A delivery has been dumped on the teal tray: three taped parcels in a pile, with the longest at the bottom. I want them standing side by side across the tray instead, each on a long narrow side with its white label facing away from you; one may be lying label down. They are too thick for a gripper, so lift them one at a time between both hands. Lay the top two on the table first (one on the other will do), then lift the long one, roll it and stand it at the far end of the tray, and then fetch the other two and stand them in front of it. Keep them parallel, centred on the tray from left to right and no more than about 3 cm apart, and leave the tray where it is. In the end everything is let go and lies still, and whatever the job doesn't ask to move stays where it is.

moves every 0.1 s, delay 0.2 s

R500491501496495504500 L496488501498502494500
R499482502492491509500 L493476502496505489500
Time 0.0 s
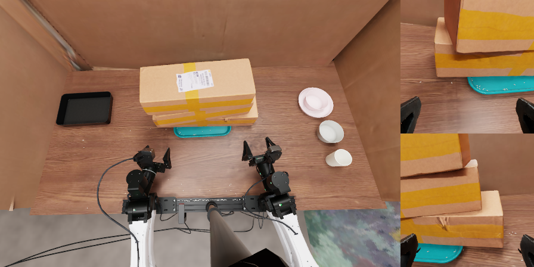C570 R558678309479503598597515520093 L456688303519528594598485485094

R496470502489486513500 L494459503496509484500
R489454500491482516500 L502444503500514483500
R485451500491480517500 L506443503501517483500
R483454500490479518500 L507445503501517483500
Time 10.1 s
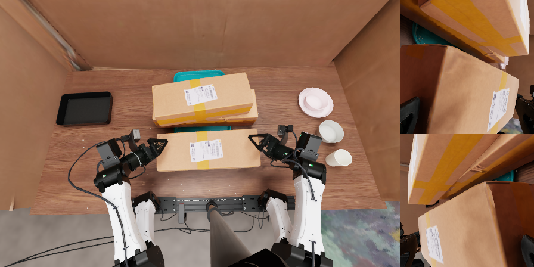C570 R554673306433550555556582494094 L462673302563551559556418512094

R467495478497486522500 L531495486499512478500
R467493478497486522500 L531493486500512478500
R468492479497486522500 L532492486500512478500
R468493479497486522500 L532493485500512477500
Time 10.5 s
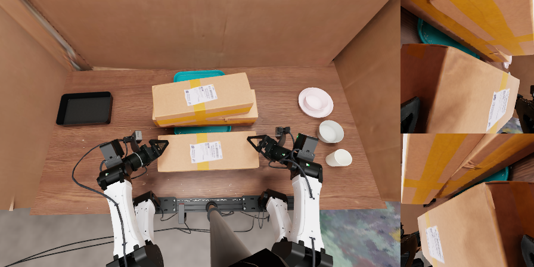C570 R553678306433551554557582492094 L462678302563552558556418513094

R468493479498486522500 L532493485499512477500
R468490479499487522500 L531491485499512477500
R468487479499487522500 L531487486500512477500
R468485478499487522500 L531484486501512477500
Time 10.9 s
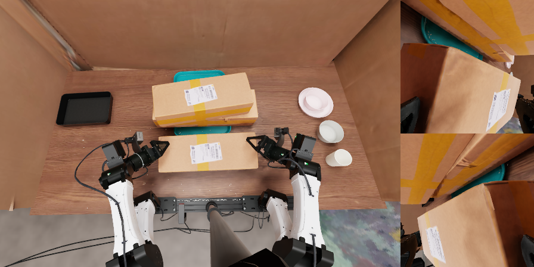C570 R554680306433552553556582490094 L462680301563553557556418514094

R468484478499487522500 L531484486501512477500
R468484478499487522500 L531484486502512477500
R468484478499487522500 L532483486502512477500
R468484478499487522500 L531483486502512477500
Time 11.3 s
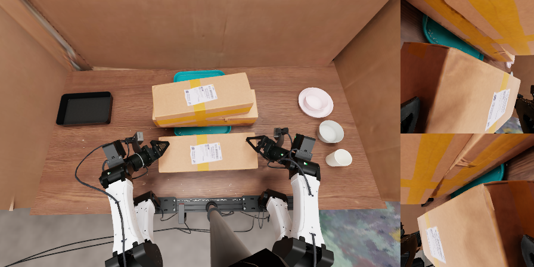C570 R554681306433552553556582490094 L462681301563553556555418515094

R468484478499487522500 L531482486502512477500
R468484478499487522500 L532482486502512477500
R468493474497487522500 L529491482500511477500
R468502470495488522500 L527501478497510477500
R469509471494488522500 L526508480497509477500
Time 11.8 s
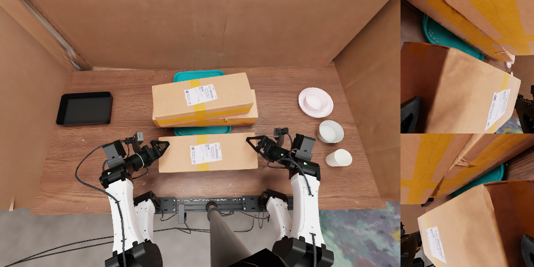C570 R554681306433553552556582490094 L462682301563553556556418515094

R471510474495489522500 L526510483498509477500
R474509485499489521500 L524510492501509478500
R477511492501489520500 L521510500503509479500
R485506498504492514500 L513506504505506486500
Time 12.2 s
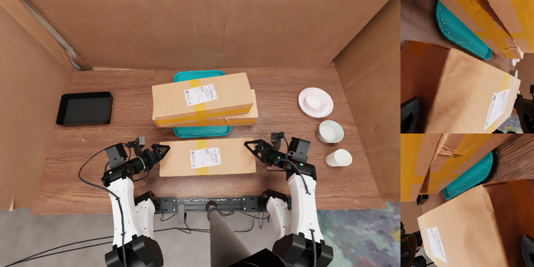C570 R553691303433555549556581486094 L462691299564556552555419520094

R493502500505495508500 L505504505506503494500
R505497497504497506500 L493500500505501496500
R517496495503499504500 L481499497503500497500
R524481502505498502500 L472485499504498499500
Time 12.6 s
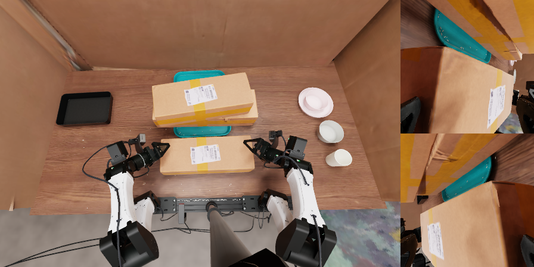C570 R553693307430552549555583490094 L461692303567551554553417513094

R527467511510496499500 L467469507510497505500
R520450522516494498500 L471453512514497507500
R511443526518494498500 L477446513514497505500
R504443531517494500500 L483446518514498502500
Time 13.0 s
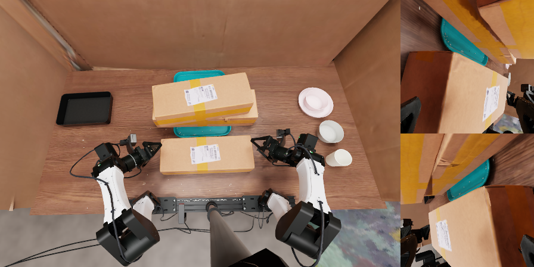C570 R560687308427550547551585488094 L453686303565550557551415516094

R501446534514494502500 L485448522514499500500
R497463535510493505500 L490462526512501497500
R495475536509493506500 L493476528510502494500
R495484533507494506500 L496485527508503493500
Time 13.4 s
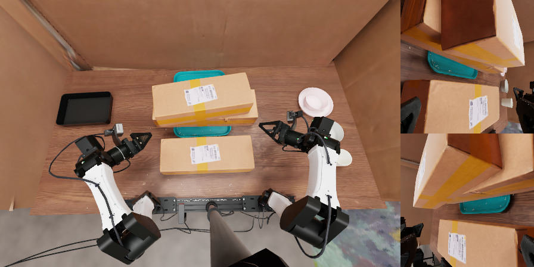C570 R564668322425542552553584510094 L446667310562543566556417501094

R495489533506494507500 L500490529507503493500
R495492535507494507500 L502493532508503494500
R495495534506494507500 L504496531506503493500
R494497534505493507500 L504502529502502491500
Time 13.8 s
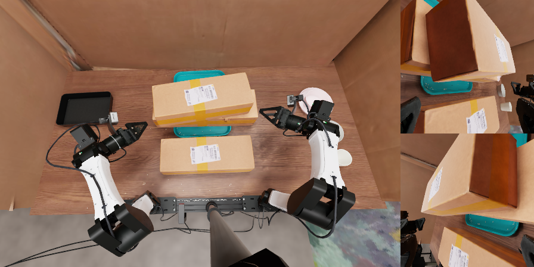C570 R564665336420533550550583524094 L444663322565533569557419485094

R495496534506493506500 L504506528501502491500
R495497532506493506500 L504509526500502491500
R496497520503495505500 L504512515496501491500
R496497516502496505500 L504514511495501491500
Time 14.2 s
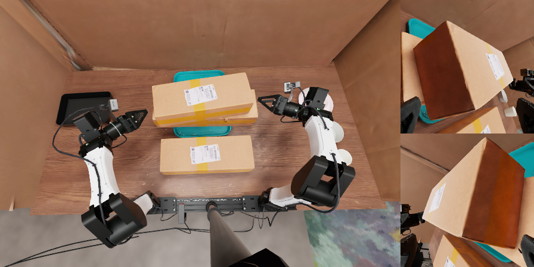C570 R563665350416526547545582535094 L444660334568524570556422473094

R497496515503496504500 L503512511497501494500
R497497515502496504500 L503513511497501494500
R498500512502497503500 L503513509497501495500
R498499510502497503500 L502511507497501495500
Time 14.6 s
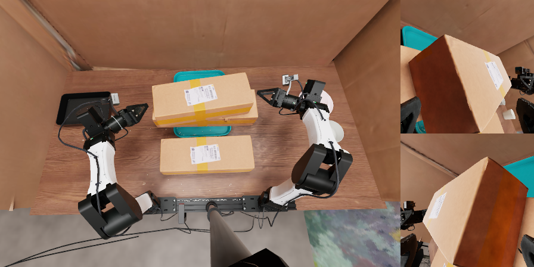C570 R562664356414522545542582540094 L444661339569520569553421470094

R498499508501498503500 L502511506497501496500
R498499507500498503500 L502510506498500496500
R498500506499498503500 L501508506499500497500
R499499506500498502500 L501509505497500496500
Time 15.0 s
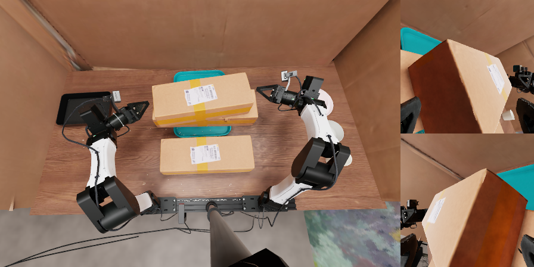C570 R562664360412519544539580544094 L444662343570518569552421468094

R499500506 L501511504496500496500
R499499503 L501509502497500497500
L501507500497500497500
L500507500497500498500
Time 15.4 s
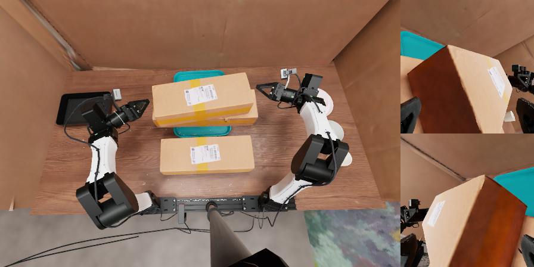C570 R562664363412518543538580545094 L445662344571517569551420467094

L500507500498500498500
L500507500498500498500
L501506499
L501506498498500498500
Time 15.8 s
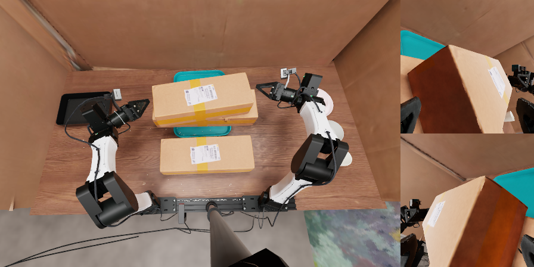C570 R562664363411517543538581546094 L444662345571517569550420467094

L501506498
L501506498
L501505499
L500503499
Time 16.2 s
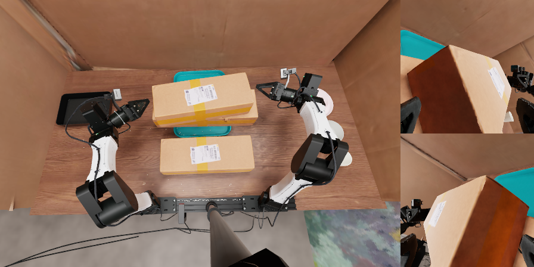C570 R561664363411517542537581545094 L445663344571517568549419468094

hold
hold
hold
hold
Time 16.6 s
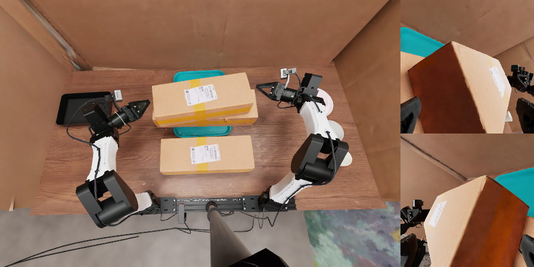C570 R561664363411517542537581545094 L445664344571517568549418469094

R486501498 L515500502
R472502496500499500500 L530500504
R474506493495499501500 L526501503
R476505489492501501500 L521497502497496499500
R478499490496503500500 L519492504499495501500
R473497482495498502500 L526489497500501499500
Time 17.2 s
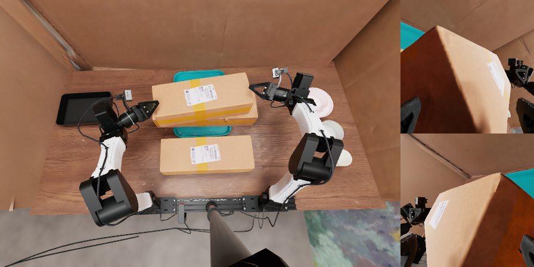C570 R553665363409515538534580549094 L454667345574517566547418468094

R466495475492492505500 L531488489499508497500
R466495472492489506500 L533488485499512495500
R464485468495485507500 L535477481502515496500
R462474464498482508500 L538467477505518495500
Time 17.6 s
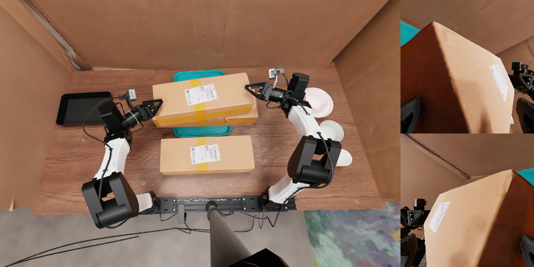C570 R550665363410516541536581547094 L457667346571518568549418471094

R463457460503482508500 L537449474509519497500
R463440457508481508500 L537433472514520498500
R463442457508481508500 L537433474515520498500
R463450458508480508500 L536437477516521498500
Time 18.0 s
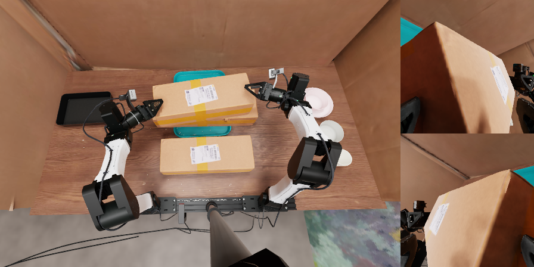C570 R550664362411517542536582545094 L457666345570520569550417474094

R464456446503481507500 L538443466511521497500
R464464447501480507500 L538450466509521496500
R464460436502481507500 L540444458510522496500
R465464441504480508500 L540447461511523496500
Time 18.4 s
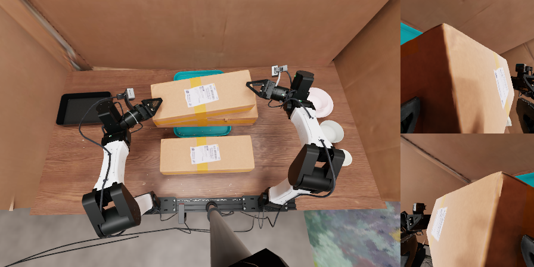C570 R550657360412517544538581545094 L457661344569520570551418474094

R465469443502480509500 L540450462511523496500
R467473436498482509500 L541453456508523495500
R467477440497482509500 L541456458507523495500
R468474432496484509500 L541454451507523495500
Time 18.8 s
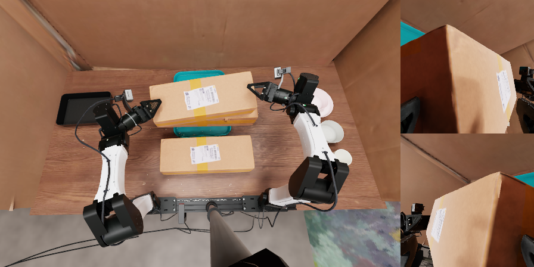C570 R550653355413518546540580544094 L457658340568522570551417476094

R467474441499482509500 L540455457509523495500
R467477447499481510500 L540455463511523494500
R468477442498482510500 L540455457509523493500
R470480429493485510500 L541458447504522492500
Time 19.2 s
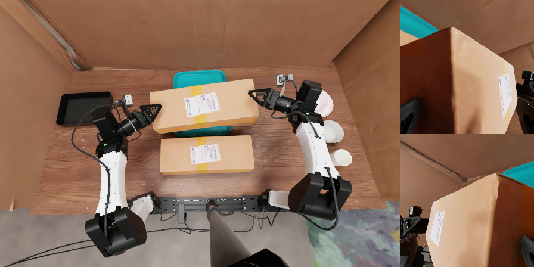C570 R550652347416522550544581538094 L458658334567526570551416482094

R470477434496484510500 L541457451507522492500
R468472448503482511500 L540454462512523493500
R469476444500483511500 L540459457508523492500
R471482432494486511500 L540463447502522490500
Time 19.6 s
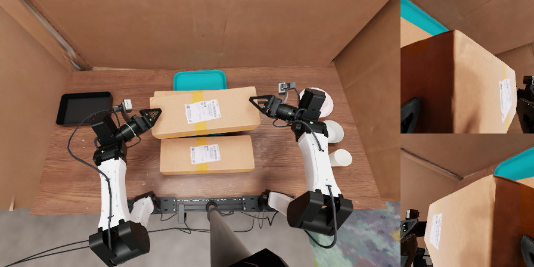C570 R551652339419527552547583529094 L458656328565529570552415487094

R471479437497485512500 L539457452506522490500
R469474452503482512500 L538450464513523491500
R468479462502481513500 L538451472514523490500
R471483450497484513500 L538453461509522489500
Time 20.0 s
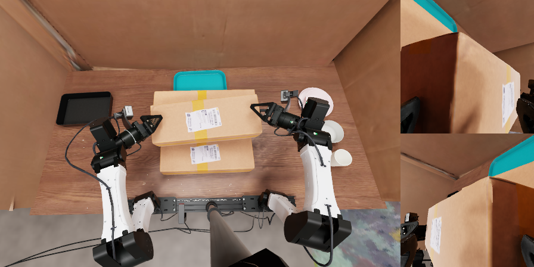C570 R551650330423531555550583524094 L459658321564535568552415495094

R471483450497484514500 L538452462509522489500
R472480441497486513500 L539449455509520489500
R470479450499484514500 L538445463512521489500
R470481457500483514500 L537446468513521488500
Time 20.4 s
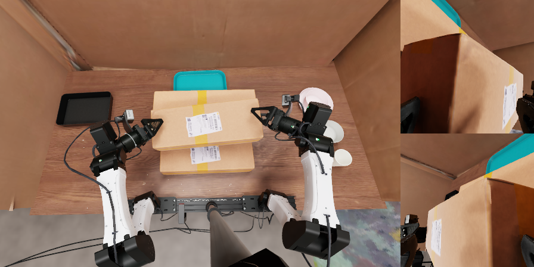C570 R552651326425534556551584518094 L460660318564539566552414501094

R469482465501482515500 L536446475515521487500
R471484455498484515500 L537449466511520486500
R472484446496487515500 L538449458509519486500
R472481450498486515500 L537448462510520486500
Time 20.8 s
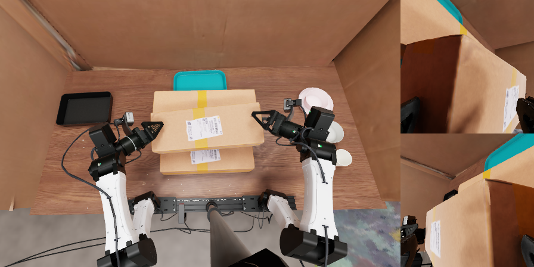C570 R552651321427537557553584514094 L460659314563542565553415503094

R471479454500486515500 L537445466512520486500
R471482462499484516500 L536446471513520486500
R471483460499485516500 L537450469512519485500
R471483460499485516500 L537451468511518485500
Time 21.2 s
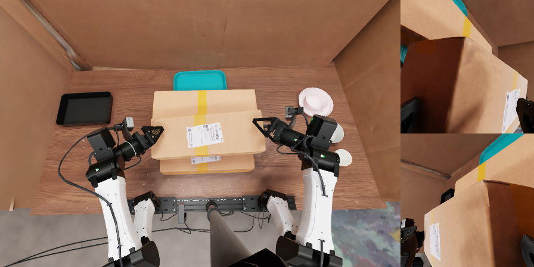C570 R552651314430540559554584508094 L461659309562546563553416508094

R471481459500486516500 L537452467511517484500
R471480462501486517500 L536451470511517484500
R470480465501486517500 L535452472511517483500
R470482466501486518500 L535454473510517483500
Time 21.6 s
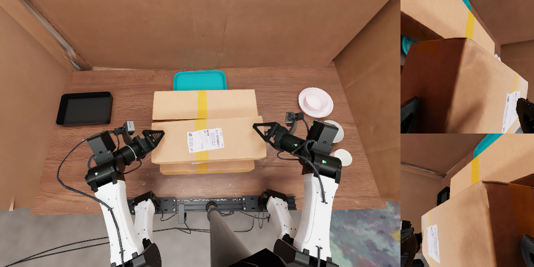C570 R553652309432544559556583502094 L461659305561548563555417511094

R470482466500486518500 L535453474511516483500
R471483466500486518500 L535452474511516483500
R470482469500485519500 L535451476512516483500
R470480473503485519500 L534451479513516482500
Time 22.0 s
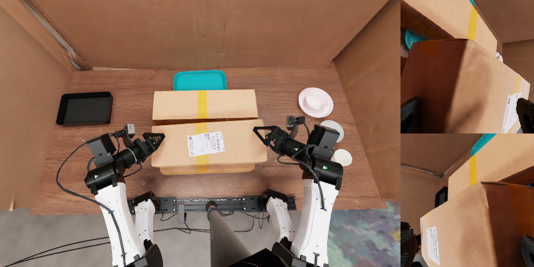C570 R553653306434547559557582498094 L462660302561551561555418514094

R470478475503485519500 L534450481514516482500
R470478475503485519500 L534451481513516482500
R470478476503485519500 L534451482513516482500
R470478476503485520500 L534451482513516482500
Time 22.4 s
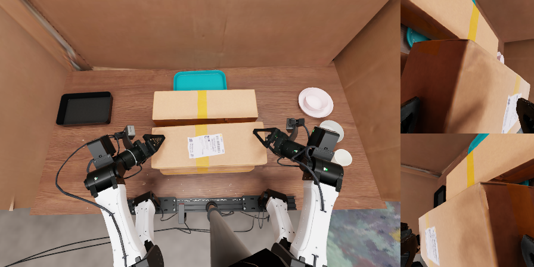C570 R553654305434548558557582497094 L462660301561551561555418514094

R470478476503485520500 L534451482513516482500
R470478476503485520500 L534451482513516482500
R470478476503485520500 L534451482513516482500
R470491477500485519500 L533464480509515482500
R470504477496486519500 L532478479506513482500
R470514477493486519500 L531488480503512482500
R470515478492487518500 L531496481500512481500
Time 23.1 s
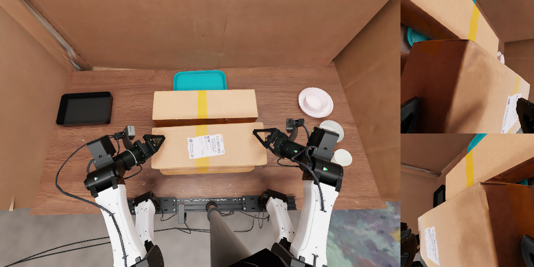C570 R553655305434549557557582496094 L462661301560552561556418515094

R472513485495488517500 L528498488500511482500
R475514491496489516500 L526499495501510484500
R484512497498493511500 L517495502504507489500
R492509502500497505500 L507495506504504495500
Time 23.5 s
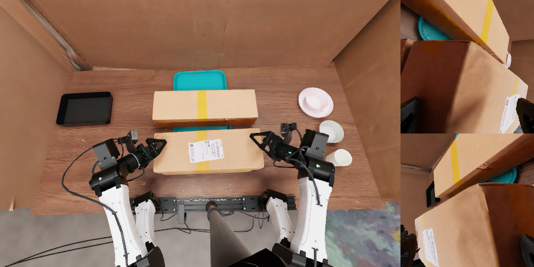C570 R553667305434554553558581489094 L462670300560556558556420520094

R504499501503497504500 L495490503505503497500
R516497499503498503500 L482488501505502499500
R526493506507497503500 L473484509509504499500
R533489517513496501500 L467479521516506501500
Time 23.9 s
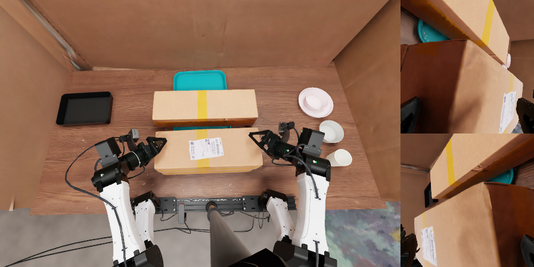C570 R554669306433554552556582487094 L461671301561555557553418521094

R527489516514495500500 L473479520517508503500
R519493521516494499500 L481483526519508503500
R514494526518494499500 L484485534520508504500
R515496531517495501500 L485487539518507502500
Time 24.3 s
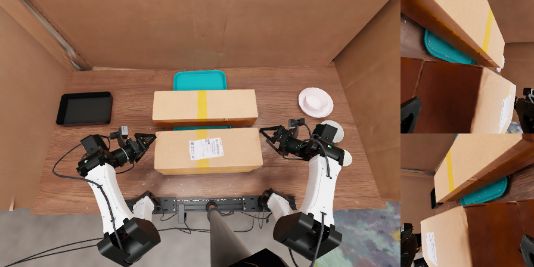C570 R564669312429548552551585491094 L451671306566548558550415515094

R514500533514496503500 L486490540516507500500
R513502535514496503500 L489492541516507500500
R510503534512496503500 L490494540515507499500
R508504534511495503500 L491494540514507498500
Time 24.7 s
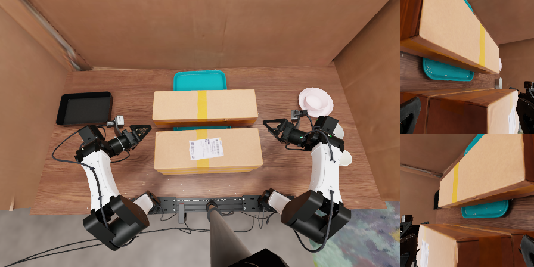C570 R568671323426540555551586506094 L446673318569541560551414501094

R507504535511495504500 L490495541513506498500
R505505535510494504500 L490495541513506498500
R504506534509494504500 L490496541513506498500
R505508534509495504500 L490498541512506498500
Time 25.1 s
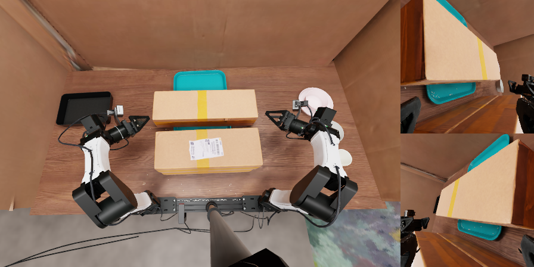C570 R573674336423531556549585520094 L442676331573532560549414486094

R505508534509495503500 L490500541512506498500
R504515530506496504500 L491506538510506498500
R502522528505497503500 L493512534508505498500
R501525524502497503500 L495515531507505498500
